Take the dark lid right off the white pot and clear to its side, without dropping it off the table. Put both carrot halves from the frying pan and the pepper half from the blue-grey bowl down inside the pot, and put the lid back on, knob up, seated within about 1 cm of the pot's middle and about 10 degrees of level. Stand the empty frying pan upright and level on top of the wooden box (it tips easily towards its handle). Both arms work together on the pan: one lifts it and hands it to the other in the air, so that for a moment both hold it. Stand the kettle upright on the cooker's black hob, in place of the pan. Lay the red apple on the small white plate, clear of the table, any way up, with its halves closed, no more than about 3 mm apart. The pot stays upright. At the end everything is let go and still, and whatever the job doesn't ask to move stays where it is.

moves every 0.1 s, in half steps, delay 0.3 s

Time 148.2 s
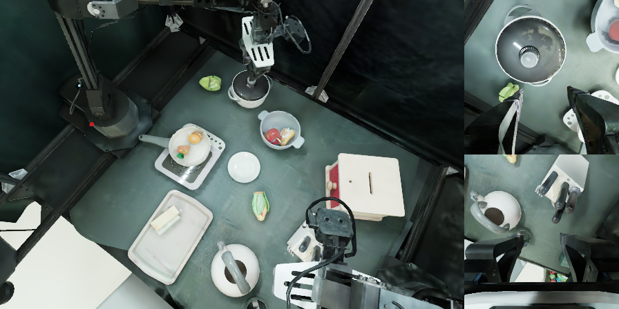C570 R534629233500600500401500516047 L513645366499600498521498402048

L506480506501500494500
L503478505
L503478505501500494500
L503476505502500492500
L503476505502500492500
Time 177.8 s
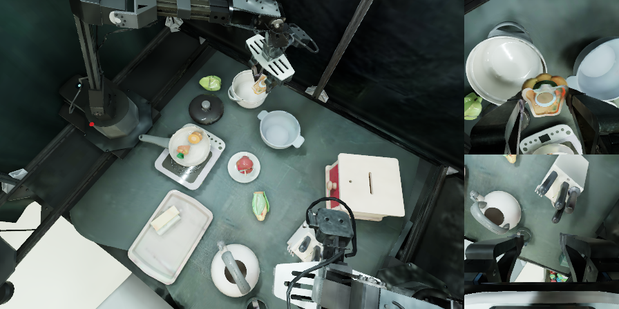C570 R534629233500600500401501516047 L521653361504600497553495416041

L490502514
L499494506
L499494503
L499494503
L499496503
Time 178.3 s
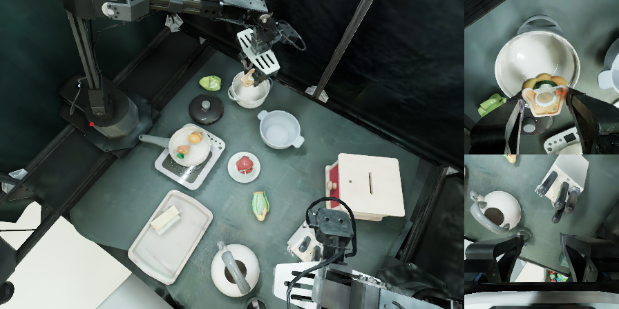C570 R534629233500600500401501516047 L515656368503600498549497413041

L502494503
L499494503
L499496503
L499494503
L501494504
L499494503
L502494503
L502496503
L502494503
L501494504
L502494503
L499496503
L499496503
L502496503
L499496503
L501496504
L502496503
L502496503
L502496503
L501500502502524499490
L502504499502548499490
L502530496502542499490
L501556494500528500490
L499570496499512503490
L499574496499506503490
L499566496
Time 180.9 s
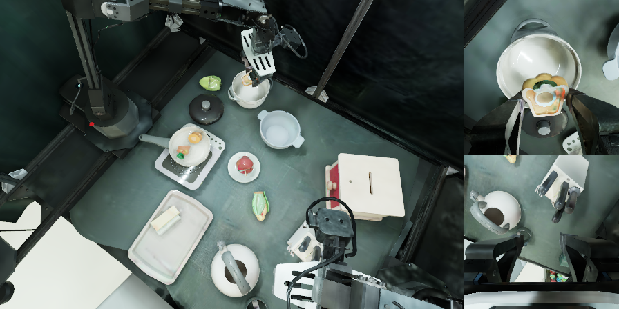C570 R534629233500600500401501516047 L516658369504600498529497404040

L498560494
L497540495
L497524495
L497514495499500503514
L497512495499500503508
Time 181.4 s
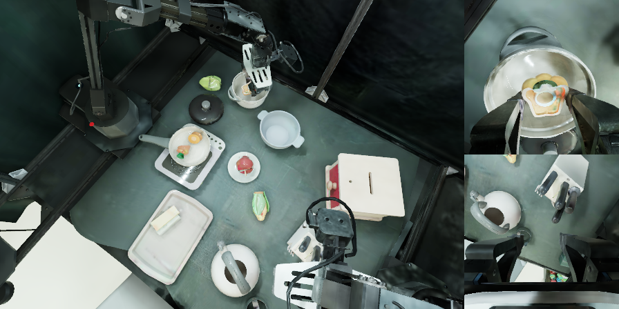C570 R534629233500600500401501516047 L516670369504600498525497403040

L497512495499500503506
L497510495
L497510495
L497510495
L502486496
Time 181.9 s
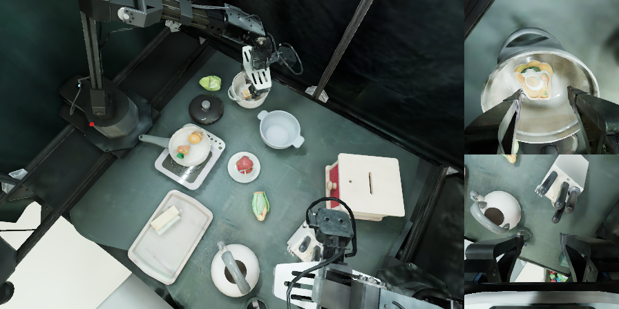C570 R534629233500600500401501516047 L516671369504600498525497403048

L507464496
L506430494
L503404491
L487394477501494497500
L478396462501486497500
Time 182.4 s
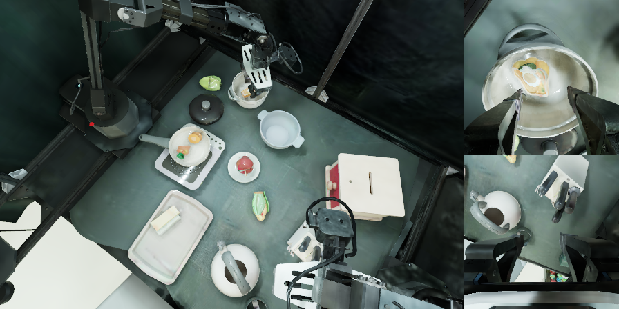C570 R534629233500600500401501516047 L515669369501600498525497403048

L455430439501466497500
L434462421499450498500
L418490411498444501500
L415502407498442501500
L414504406498442501500
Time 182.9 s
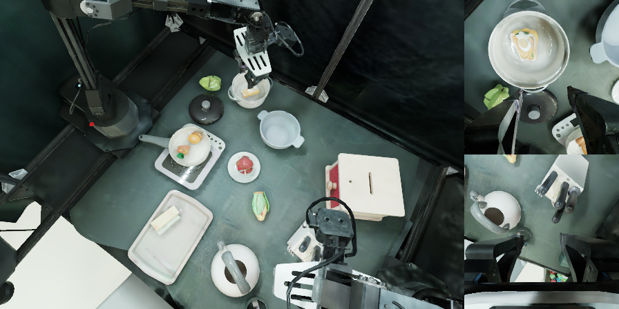C570 R534629233500600500401501516047 L509650362503600498539497408048

L413508407498442501500
L411508408499442503500
L410510410499444503500
L418518422499454503500
L426522434501462504500
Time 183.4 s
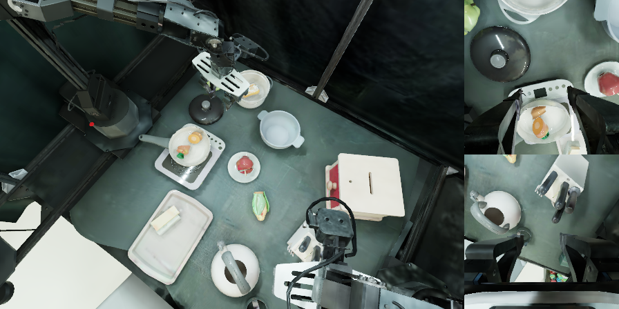C570 R534629233500600500401501516047 L491648341505600499578495437048

L441530453501478504500
L448536465502492506500
L469530482
L483520492
L492514498
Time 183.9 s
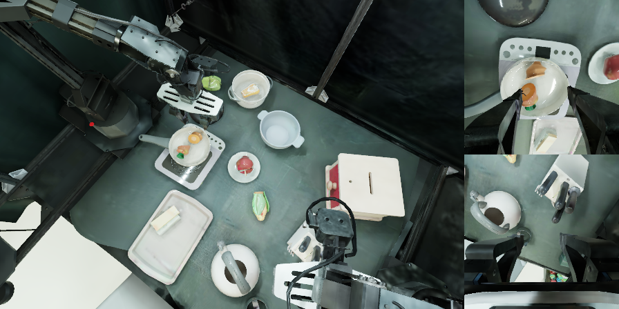C570 R534629233500600500401501516047 L475651326506600499593494463048

L493512500
L493512500
L493512500
L494512502
L494512502
L494514502
L496514501
L496514501
L493512500
L496512501
L496512501
L493514500
L493512500
L496512501
L496512501
L493514500
L496512501
L496512501
L496512501
L496512501
L496512501
L496512501
L494532502503512505500
L493554500503524505500
L494572499503520505500
L494580499502510506500
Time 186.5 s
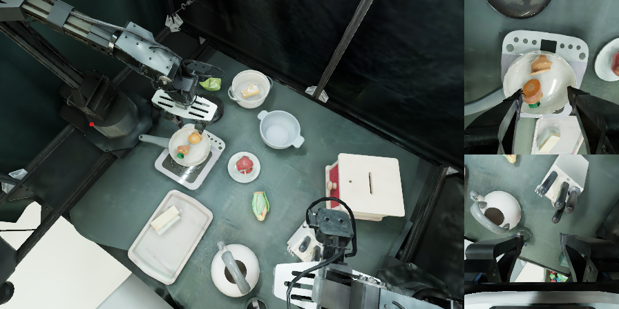C570 R534629233500600500401501516047 L473652324507600499593494463048

L493574500502502506500
L491566501
L491558501
L491554501
L491538501
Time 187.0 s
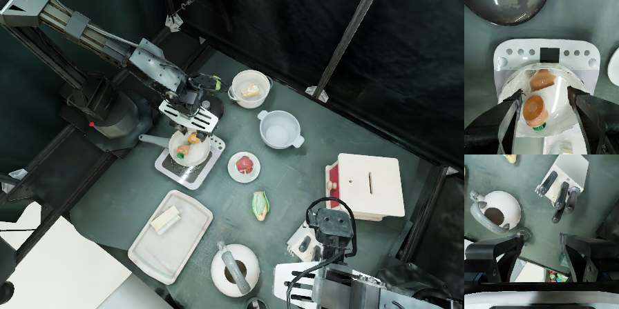C570 R534629233500600500401501516047 L473664324507600499589494455048

L489524502
L489516502503500505460
L489514502502500506460
L489514502502500506465
L489514502502500506472
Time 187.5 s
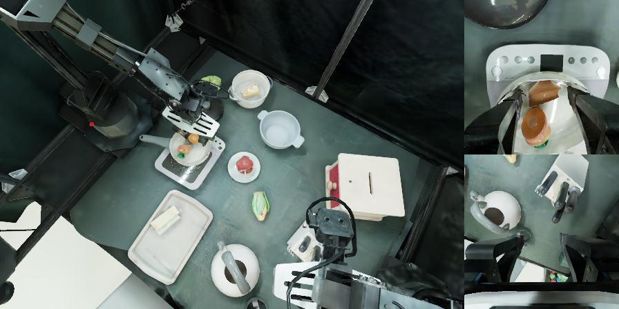C570 R534629233500600500401501516047 L474670324507600499589494454042

L489514502502500506472
L489514502502500506472
L496488501502500506490
L500464500502500506490
L509426503
L515404509
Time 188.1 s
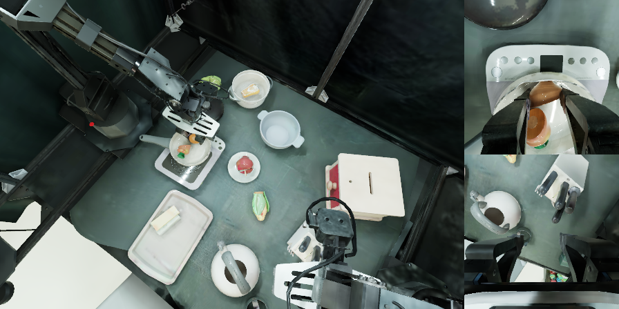C570 R534629233500600500401501516047 L473670324507600499589494454028

L527416523502522503490
L538440533502544503490
L548470540502566503490
L553488544502576503490
L557500547502582503490
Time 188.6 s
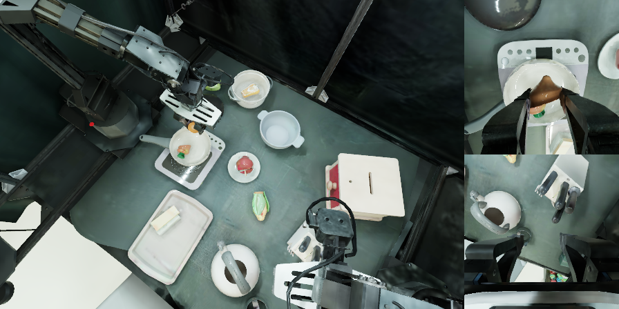C570 R534629233500600500401501516047 L476654327505600499584495446028

L561504546502582503490
L562504548501582502490
L562502548501582502490
L562502548503582501490
L562504548501582502490
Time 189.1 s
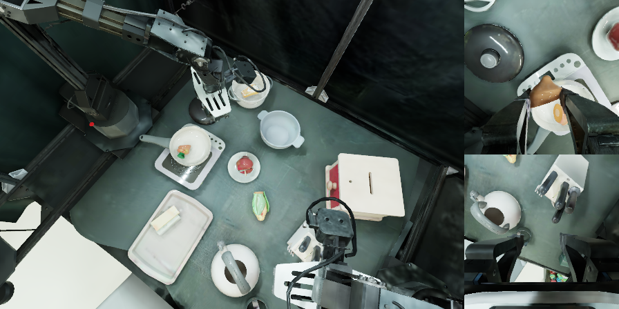C570 R534629233500600500401501516047 L488651337504600498534497406028

L562504548501582502490
L562504548501582502490
L562504548501582502490
L562502548501584502490
L562502548500582500490
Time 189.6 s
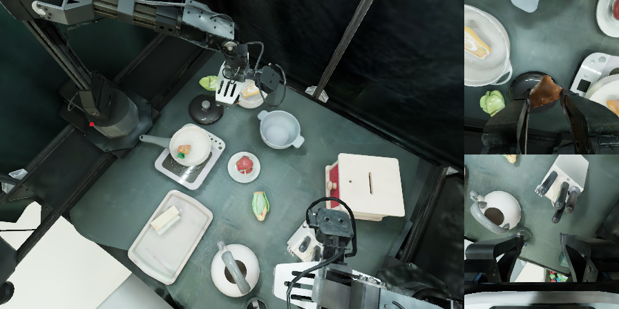C570 R534629233500600500401501516047 L501651348502600498466498406028

L562502548500582500490
L553506544500578500490
L542510539500576500490
L519522533500548500490
L499532532500520500490
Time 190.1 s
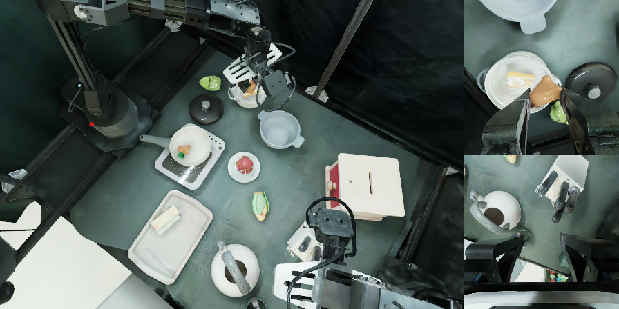C570 R534629233500600500401501516047 L515651358499600499414499449027

L494528520
L494520509
L494514502
L496512498
L496512498
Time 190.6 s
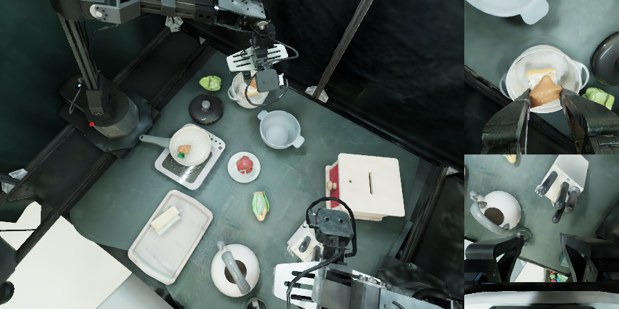C570 R534629233500600500401501516047 L518654364501600500403500475027

L496512498
L496512498
L496510498
L497510499
L498508497
L497506499
L497506499
L497506499
L497506499
L497508499
L497506499
L498506497
L496508498
L497506499
L498506497
L497506499
L497506499
L496510498
L498506497
L498506497
L500510500498482504490
L504514502497464502490
L509526503498458501490
L512536507498462501490
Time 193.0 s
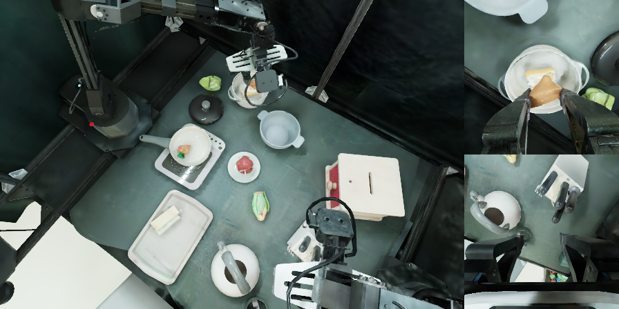C570 R534629233500600500401501516047 L518655365500600500403500474027

L512552504497476499490
L508562502499490498490
L501562502
L497556499
L497548499
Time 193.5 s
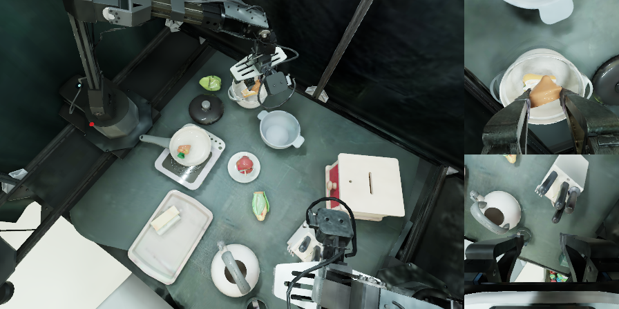C570 R534629233500600500401501516047 L519662365500600499412499453027

L497546499
L497532499
L498518501
L498510501499496503514
L496508501499496503508
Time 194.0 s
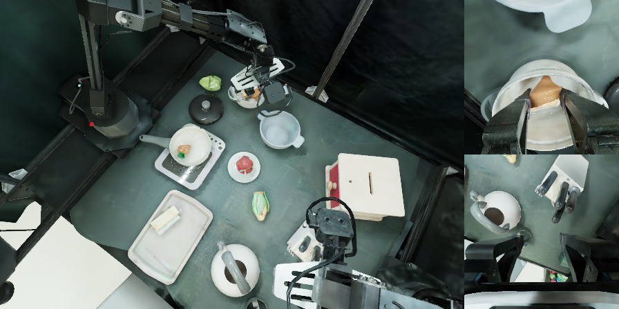C570 R534629233500600500401501516047 L519671365500600498412500453027

L497506499499496503506
L498504501
L497504499
hold
L503478501
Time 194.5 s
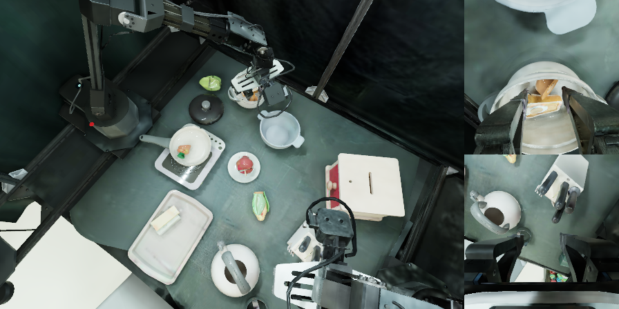C570 R534629233500600500401501516047 L519673366500600499412499452035

L511452502
L506416498
L504388495
L480386473499510496500
L460398450499522496500
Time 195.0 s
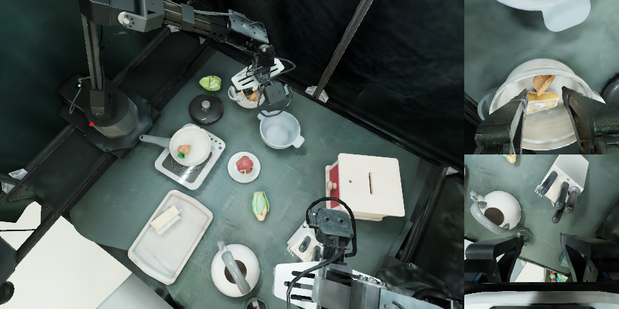C570 R534629233500600500401501516047 L519669366497600498412497452035

L434436421499540496514
L413474404499552498514
L404496398500558500509
L403504399500558500500
L403504399500558500500
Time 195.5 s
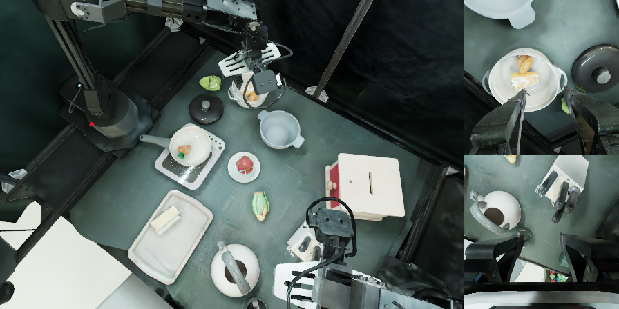C570 R534629233500600500401501516047 L510650358499600499406499466043

L401506400501558502500
L400506403501558502500
L400508403501558504500
L407514413501552504500
L412520424502546503500
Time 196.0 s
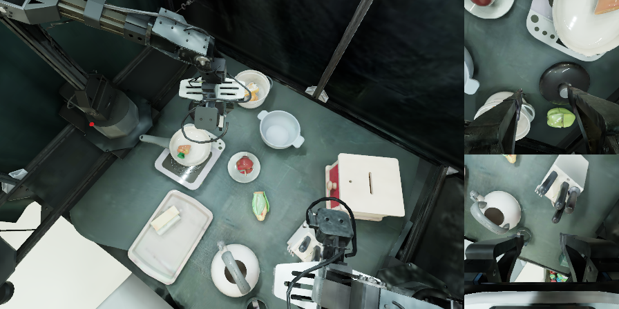C570 R534629233500600500401501516047 L490649335500600500401500511048

L426528446502528503500
L439534461501512504500
L462528482
L480518492
L491512497
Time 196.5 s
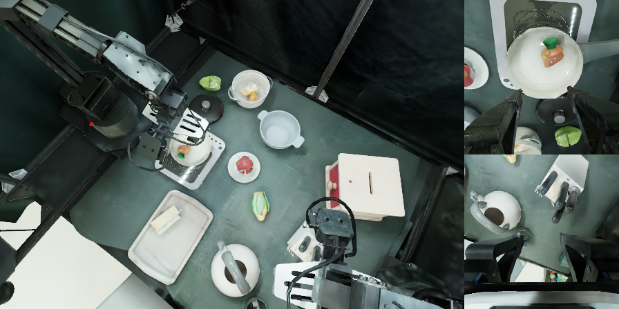C570 R534629233500600500401501516047 L472651318500600500410500543048

L493508497
L494510499
L494510499
L494510499
L493510497
L493510497
L496508498
L496506498
L496508498
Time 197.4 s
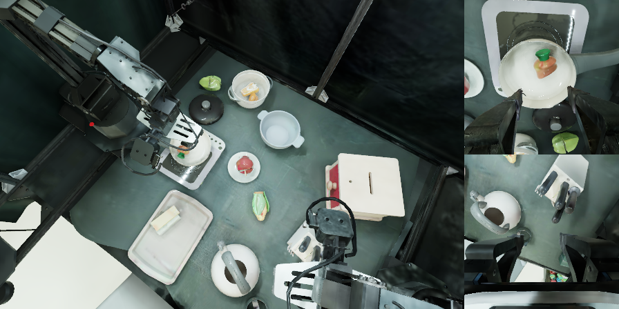C570 R534629233500600500401501516047 L469653317500600500410500544048

L496508498
L496508498
L496506498
L496508498
L496506498
L497504499
L497504499
L497504499
L497504499
L497504499
L497504499
L497504499
L497504499
L498522494501508502500
L502540489501516502500
L501556490501514502500
L501562494501508502500
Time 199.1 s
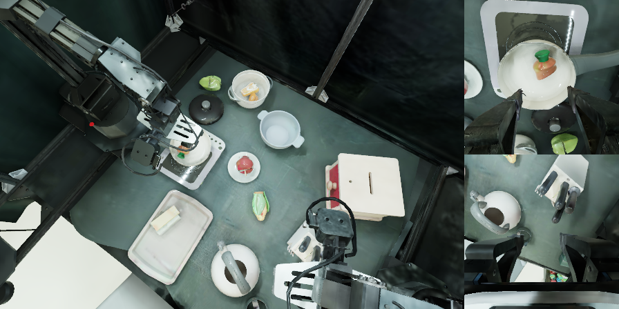C570 R534629233500600500401501516047 L469654317500600500410500543048

L499558498
L497550499
L498544501
L498542501
L498528501
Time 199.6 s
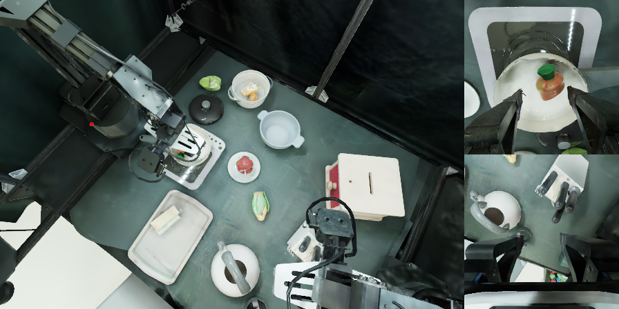C570 R534629233500600500401501516047 L469665315499600500412499548048

L497514502
L497506502501502502460
L497504502501502502460
L498504501501502502464
L496504501501502502469
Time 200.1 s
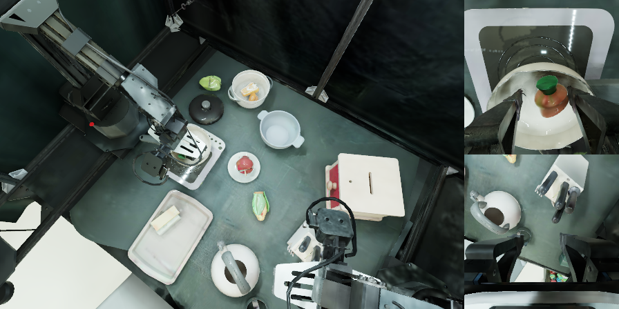C570 R534629233500600500401501516047 L470670315499600500412499548042

L498504501500502500469
L497504502501502502469
L502480499
L508456497
L518422502
L524398508
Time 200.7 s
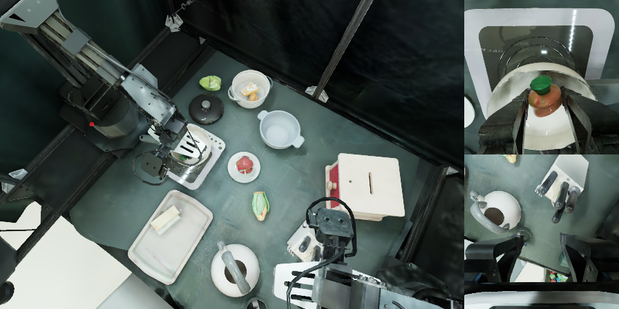C570 R534629233500600500401501516047 L469670315499600500413499549032

L544412531499476498490
L562436550499450498490
L582464571499428498490
L593482580499418498490
L598492584499414498490
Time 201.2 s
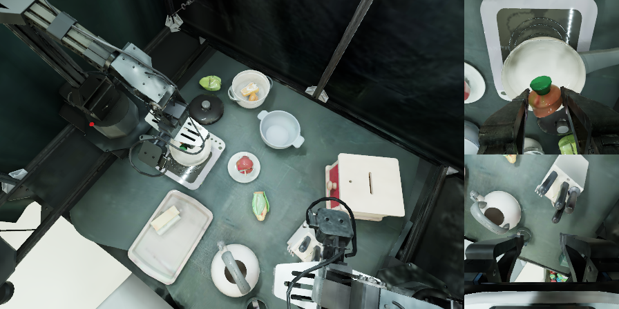C570 R534629233500600500401501516047 L473655318498600501410498543031

L599492586499414498490
L599492586499414498490
L599492586499414498490
L599492586499414498490
L600490587499414498490
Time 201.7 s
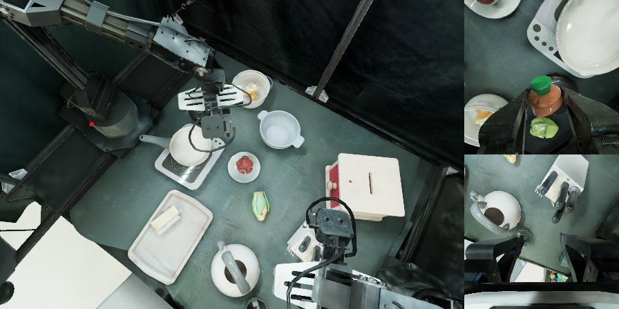C570 R534629233500600500401501516047 L492653336498600499402498480031

L600490587499414498490
L599490589498416497490
L588492583499420496490
L576494577499424496490
L541506559501452497490
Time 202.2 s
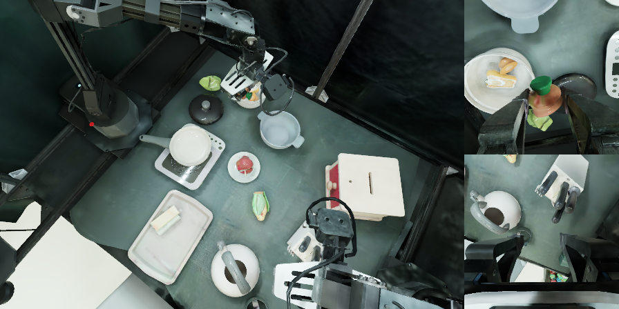C570 R534629233500600500401501516047 L511653355498600498436497423031

L511516546501478497490
L500508526501492494490
L502498513501496494490
L502492506
L502490503
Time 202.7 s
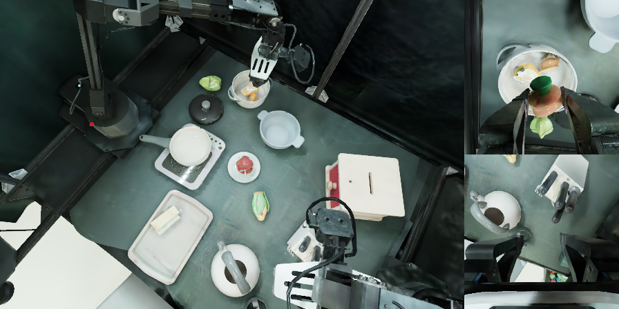C570 R534629233500600500401501516047 L520656368499600497471497404031

L502490503
L502490503
L502488503
L501490502
L502492503
L501490504
L502490503
L502490503
L502488503
L502490503
L502490503
L501490504
L502490503
L501490504
L502490503
L502492503
L501492504
L502490503
L501490502
L502490503
L501490502
L496490501501474497490
L487492499501450497490
L479492497501420497490
L475490498501404497490
L472490497501396497490
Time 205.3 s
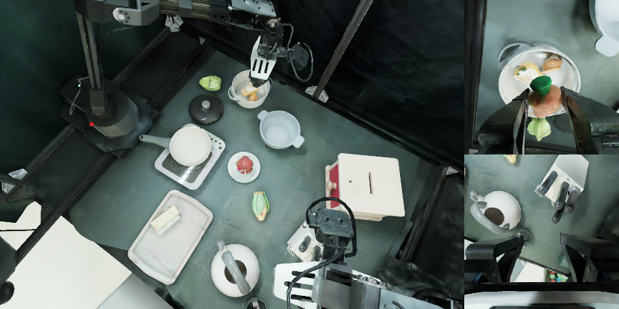C570 R534629233500600500401501516047 L519658368500600497482497402031

L472492497501394497490
L477506498501414497490
L480520499501434497490
L489536502502464496490
L495546503502486496490
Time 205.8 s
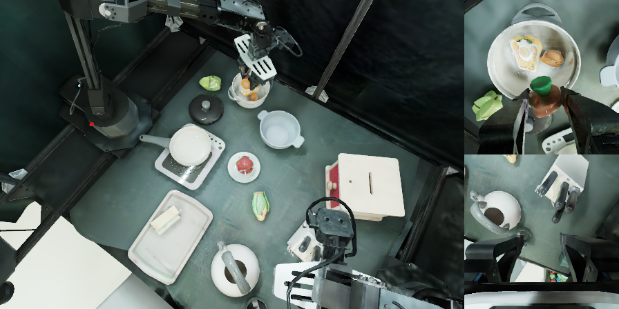C570 R534629233500600500401501516047 L512659365501600498555497416031

L501546504
L501548504
L501530504
L499512506
L499502506501500502514
